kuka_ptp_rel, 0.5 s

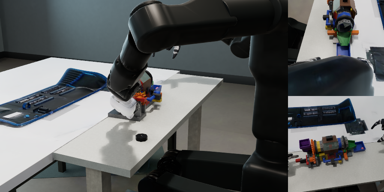R joints -46 -29 11 3 -38 27 71, 508 -176 152, -12 63 -77, 98 17 0, 77, tips -34 72 169, -36 163 177, -33 94 115, -52 95 113, -70 99 108. L joints -65 71 -106 -2 -123 7 -10, 414 228 125, 29 -94 15, 45 0 -90, 81, tips 2 74 166, 4 170 177, 14 99 111, 32 102 111, 50 107 111. Camera -226 1169 466, 50 -81 -30, -85 -53 0

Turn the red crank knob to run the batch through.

R: GRIP(81.5)
L: PTP_REL {A1 4.88, A2 -0.24, A3 -0.87, A4 -3.53, A5 2.86, A6 -6.41, A7 1.41}
L: GRIP(86.0)
